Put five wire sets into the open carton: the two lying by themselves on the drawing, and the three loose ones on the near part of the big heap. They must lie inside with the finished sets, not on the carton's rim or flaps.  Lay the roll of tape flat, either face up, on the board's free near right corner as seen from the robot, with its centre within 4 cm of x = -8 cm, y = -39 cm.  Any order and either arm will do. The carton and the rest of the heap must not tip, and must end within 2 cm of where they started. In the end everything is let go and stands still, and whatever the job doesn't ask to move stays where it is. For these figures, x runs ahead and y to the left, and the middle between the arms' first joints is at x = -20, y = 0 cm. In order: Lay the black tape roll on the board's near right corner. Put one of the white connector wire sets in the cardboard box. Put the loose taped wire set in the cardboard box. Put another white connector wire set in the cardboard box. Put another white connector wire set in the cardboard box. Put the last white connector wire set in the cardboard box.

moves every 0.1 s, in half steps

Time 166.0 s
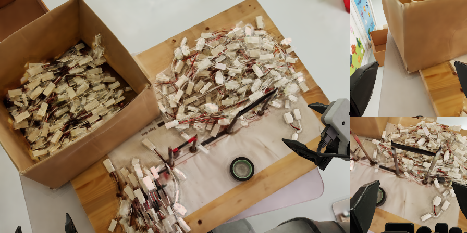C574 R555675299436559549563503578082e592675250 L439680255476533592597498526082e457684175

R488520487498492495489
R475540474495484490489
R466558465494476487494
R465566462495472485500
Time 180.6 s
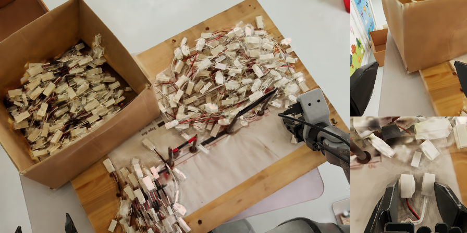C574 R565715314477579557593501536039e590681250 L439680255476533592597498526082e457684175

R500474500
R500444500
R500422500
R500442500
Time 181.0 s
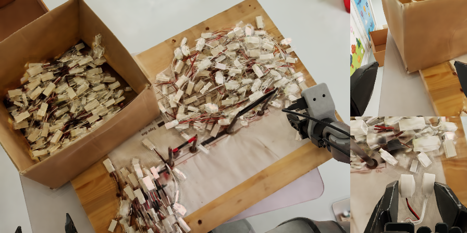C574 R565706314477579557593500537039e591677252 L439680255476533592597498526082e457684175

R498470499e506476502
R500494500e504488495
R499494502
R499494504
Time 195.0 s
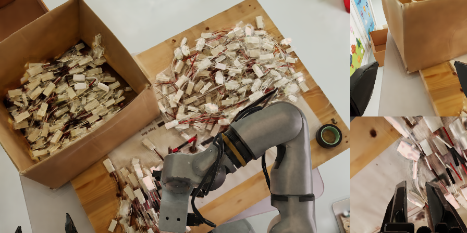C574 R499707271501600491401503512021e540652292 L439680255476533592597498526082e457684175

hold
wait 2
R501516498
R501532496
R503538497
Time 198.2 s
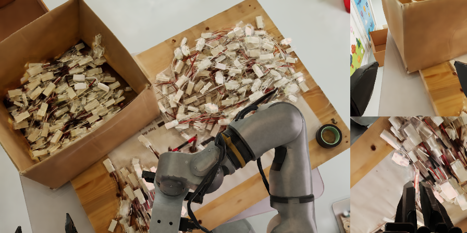C574 R495695267497599484402500519006e538648291 L439680255476533592597498526082e457684175

R465378462469534515494
R459376466475536517494
R457378472479538518494
R451382494486540521494
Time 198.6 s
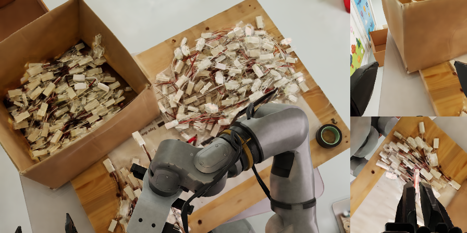C574 R489676262483595475407494537006e537640288 L439680255476533592597498526082e457684175

R450388510490542522494
R448400539496542524494
R447410560500540525494
R451434578502536524494
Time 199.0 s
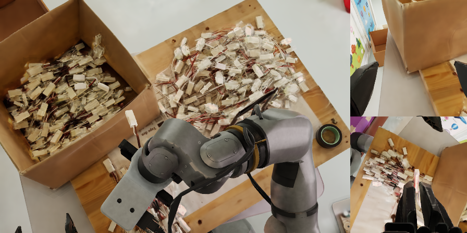C574 R480655267462590479422481560006e536633282 L439680255476533592597498526082e457684175

R455452580503528522494
R459464579503524520494e496492492
R471476558504516512494e497490490
R469484559502516513494
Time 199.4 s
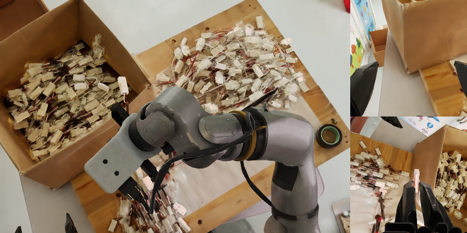C574 R474649278449585486433472569006e535631281 L439680255476533592597498526082e457684175

R462488565499516515494
R456486576500518519494
R467490563502516513494
R465500562502514513494
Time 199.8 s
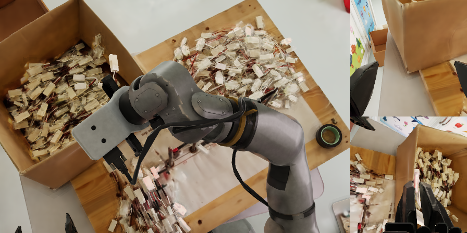C574 R467646288440580489442467574006e532633281 L439680255476533592597498526082e457684175

R456508565501514515494
R448514575500516517494
R465506558502514513494
R465518551502514511494
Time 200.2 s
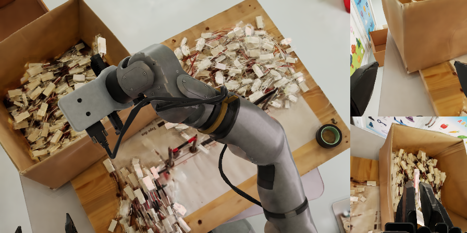C574 R460648298433574493451463579006e526636282 L439680255476533592597498526082e457684175

R457532549500514513494
R447546554500514513494
R463530540500510511494
R470536536501510509494
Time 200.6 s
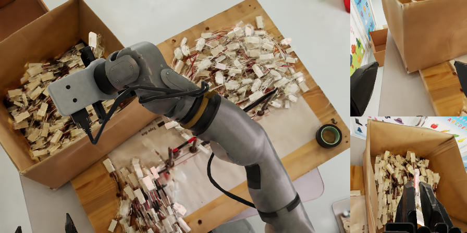C574 R453655305428569496459462583006e521642282 L439680255476533592597498526082e457684175

R470550532502510507494
R460568528501510504494
R470546519502508505494
R477548517503506503494
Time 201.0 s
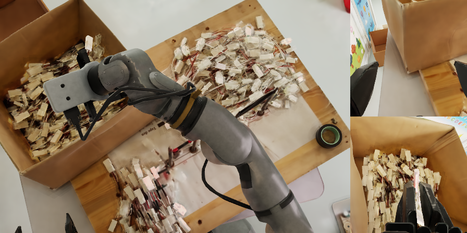C574 R447665309425567499465462586006e518648283 L439680255476533592597498526082e457684175

R479560518504508501494
R477572517504508501494
R481554512504504499494
R486544510506504500494
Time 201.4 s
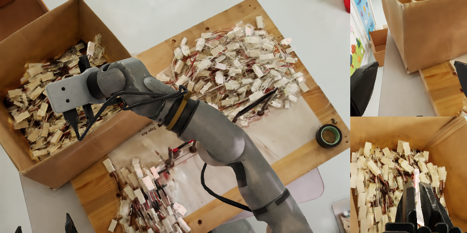C574 R444675311425566502469462587006e516653284 L439680255476533592597498526082e457684175

R487544506507502498494
R494546511505504498494
R494536506505502498494
R493530502
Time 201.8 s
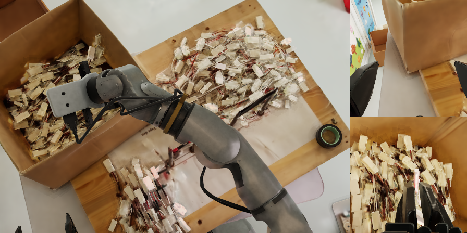C574 R443682312425566504471462588006e515657284 L439680255476533592597498526082e457684175

R496520505
R497518503
R497516501505500498494
R497518501
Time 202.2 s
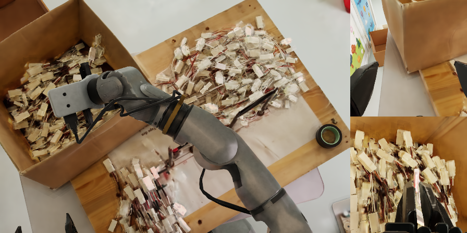C574 R442685313425566505472462588006e515658283 L439680255476533592597498526082e457684175

R497516501
R497516501503500497494
R498516499
R499516502
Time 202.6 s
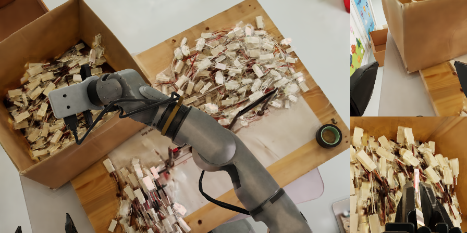C574 R442687313425566505473462588007e514659283 L439680255476533592597498526082e457684175

R497510501505500498520
R497506501505500498520
R500504500505498498514
R500504500505498498500
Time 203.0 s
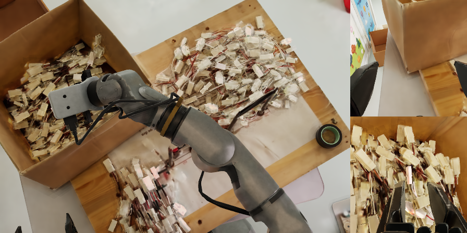C574 R442688313425566506473462588025e514660283 L439680255476533592597498526082e457684175

R501504498505498498500
R502504501505500498500
hold
hold
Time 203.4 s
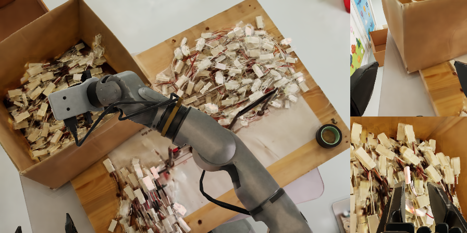C574 R442688313426566507472460588025e514660283 L439680255476533592597498526082e457684175

hold
hold
hold
R518460504498504495500
